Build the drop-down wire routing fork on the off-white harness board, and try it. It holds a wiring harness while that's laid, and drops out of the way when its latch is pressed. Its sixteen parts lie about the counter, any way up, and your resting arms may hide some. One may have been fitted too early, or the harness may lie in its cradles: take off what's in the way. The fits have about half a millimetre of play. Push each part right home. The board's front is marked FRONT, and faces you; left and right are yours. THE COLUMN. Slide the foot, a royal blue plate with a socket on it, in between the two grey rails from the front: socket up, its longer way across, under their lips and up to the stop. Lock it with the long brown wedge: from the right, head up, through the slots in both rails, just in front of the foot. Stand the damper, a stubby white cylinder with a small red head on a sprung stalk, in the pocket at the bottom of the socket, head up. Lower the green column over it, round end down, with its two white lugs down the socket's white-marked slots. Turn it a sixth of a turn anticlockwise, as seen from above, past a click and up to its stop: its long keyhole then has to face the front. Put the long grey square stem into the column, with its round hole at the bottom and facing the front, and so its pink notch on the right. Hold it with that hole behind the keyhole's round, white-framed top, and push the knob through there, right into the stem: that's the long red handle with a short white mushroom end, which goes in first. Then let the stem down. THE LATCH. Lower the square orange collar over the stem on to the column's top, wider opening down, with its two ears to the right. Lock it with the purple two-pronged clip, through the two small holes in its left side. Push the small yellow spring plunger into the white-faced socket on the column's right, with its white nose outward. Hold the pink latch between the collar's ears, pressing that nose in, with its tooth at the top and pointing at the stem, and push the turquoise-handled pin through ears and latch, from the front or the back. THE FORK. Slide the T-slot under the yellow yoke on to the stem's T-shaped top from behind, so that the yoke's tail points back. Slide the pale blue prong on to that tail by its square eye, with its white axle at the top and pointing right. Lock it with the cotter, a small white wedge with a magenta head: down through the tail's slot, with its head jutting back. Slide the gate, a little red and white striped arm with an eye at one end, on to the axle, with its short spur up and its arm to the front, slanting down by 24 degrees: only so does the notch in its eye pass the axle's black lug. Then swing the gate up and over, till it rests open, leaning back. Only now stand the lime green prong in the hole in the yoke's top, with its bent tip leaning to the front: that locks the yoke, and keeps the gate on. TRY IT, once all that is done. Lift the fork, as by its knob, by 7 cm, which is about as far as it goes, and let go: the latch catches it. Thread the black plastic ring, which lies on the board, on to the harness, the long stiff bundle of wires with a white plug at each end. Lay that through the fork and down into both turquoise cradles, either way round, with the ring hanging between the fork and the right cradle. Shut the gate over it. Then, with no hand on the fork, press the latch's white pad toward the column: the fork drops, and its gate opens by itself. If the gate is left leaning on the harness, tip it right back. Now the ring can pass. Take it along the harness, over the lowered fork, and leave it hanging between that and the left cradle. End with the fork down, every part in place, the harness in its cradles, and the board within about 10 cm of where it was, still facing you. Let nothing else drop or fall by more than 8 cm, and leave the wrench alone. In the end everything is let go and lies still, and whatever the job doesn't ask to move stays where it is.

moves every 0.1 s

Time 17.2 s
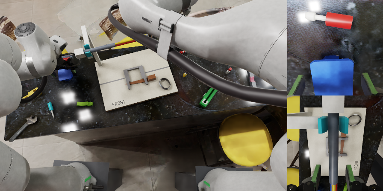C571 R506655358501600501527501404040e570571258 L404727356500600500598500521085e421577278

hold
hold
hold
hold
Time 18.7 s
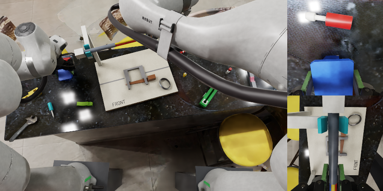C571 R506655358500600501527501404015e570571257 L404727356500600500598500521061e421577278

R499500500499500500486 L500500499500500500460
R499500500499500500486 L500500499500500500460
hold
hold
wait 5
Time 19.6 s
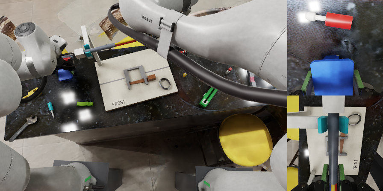C571 R506655358500600500527500404015e570571258 L404727356500600500598500521061e421577278

hold
hold
hold
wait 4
R501487500
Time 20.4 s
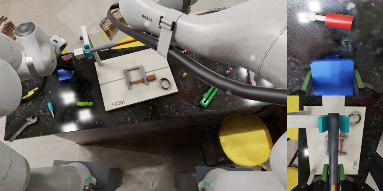C571 R505655358499600499527500404015e570571258 L404727356500600500598500521061e421577278

R501473500
R501461496
R502454491
R504471478501501500490
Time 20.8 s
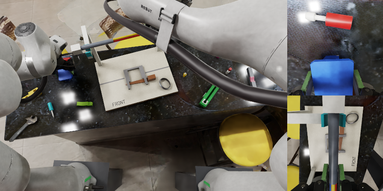C571 R505647357500600499527499404015e570571257 L404727356500600500598500521061e421577278

R506491466500501499490
R509511460
R512525458
R513523468
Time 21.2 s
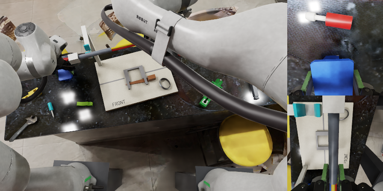C571 R504650347500600495527495404015e568569250 L404727356500600500598500521061e421577278

R513527472504502499490
R513529472504502500490
R513534470504502500490
R513526477505501500490
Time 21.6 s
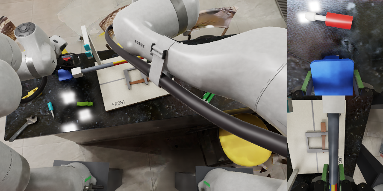C571 R505659339501600494526494404015e567567244 L404727356500600500598500521061e421577278

R513527477505501499490
R513529477505502500490
R512534475505502500490
R512528480505502500490
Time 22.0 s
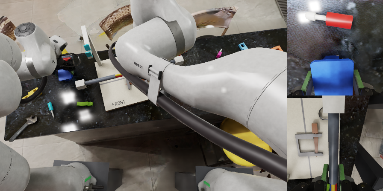C571 R505669332501600494525494403015e566567239 L404727356500600500598500522061e421577278

R512529480505502500490
R511531481505502500490
R510536479505502501490
R509529483505502501490
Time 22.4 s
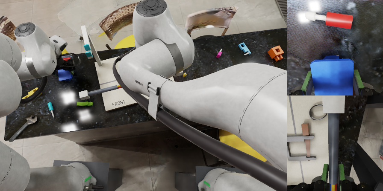C571 R506679326501600494525494404015e565567237 L404727356500600500598500521061e421577278

R510530483505503500490
R510532483505503500490
R510537481505504500490
R509530485505504501490
